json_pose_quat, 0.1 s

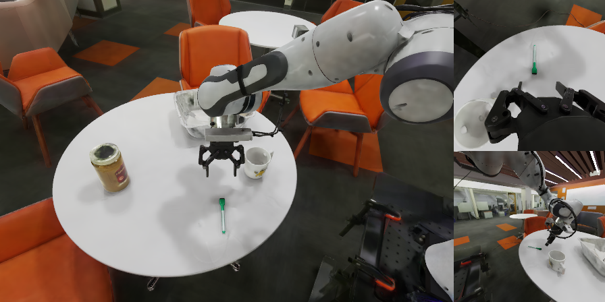R 644 29 78, -28 38 -88, 81 58 0, 87. Camera 410 472 707, 31 -63 -71, -86 -51 7
{"arm": {"position": [0.644, 0.029, 0.078], "rotation": [0.217, -0.443, -0.863, -0.111], "gripper": 0.087}}

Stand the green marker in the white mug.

{"arm": {"position": [0.631, 0.045, 0.061], "rotation": [0.216, -0.450, -0.859, -0.113], "gripper": 0.047}}
